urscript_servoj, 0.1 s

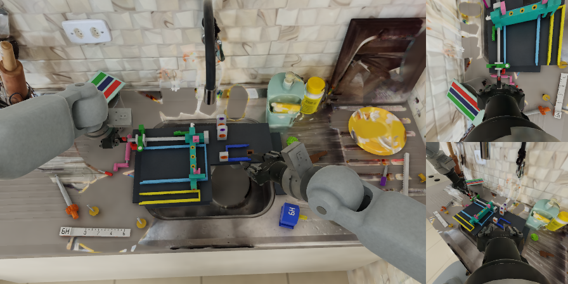R joints -111 -23 71 124 109 -30 12, 496 -166 178, 59 42 -69, 57 -82 0, 34. L joints -64 -73 129 -84 -70 22 37, 608 198 106, 29 2 -96, -96 0 -29, 16. Camera 126 -62 952, 48 -2 -88, -4 -100 0
servoj([-1.9398, -0.3998, 1.2359, 2.1571, 1.8991, -0.5283, 0.2180]) # right
rq_move(169) # right
servoj([-1.1095, -1.2705, 2.2601, -1.4714, -1.2236, 0.3777, 0.6487]) # left
rq_move(215) # left

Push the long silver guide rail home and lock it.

servoj([-1.1033, -1.2812, 2.2479, -1.4648, -1.2310, 0.3789, 0.6539]) # left
rq_move(255) # left
